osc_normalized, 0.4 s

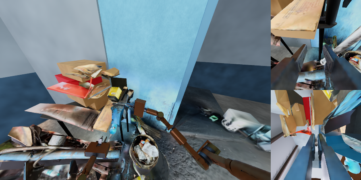R 636 38 295, 39 92 7, 0 7 -100, 3. L 508 263 19, 95 -7 -31, -9 -99 -5, 28. Base. Camera 109 -2 739, 87 -4 -49, -4 -100 0

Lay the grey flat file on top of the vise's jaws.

[-0.028, -0.140, 0.039, -0.010, -0.012, 0.147, 1.00, -0.005, 0.053, 0.132, 0.166, -0.013, 0.058, 0.35, 0.000, 0.000, 0.000]
